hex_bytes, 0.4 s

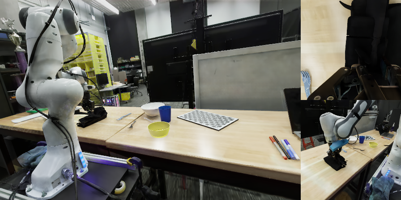R -475 291 1032, 17 98 -12, -83 21 51, 31. Camera 358, -3 22 97, 99 12 0

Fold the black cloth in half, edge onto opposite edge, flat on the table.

8077FE7E88077FD7FCAAF
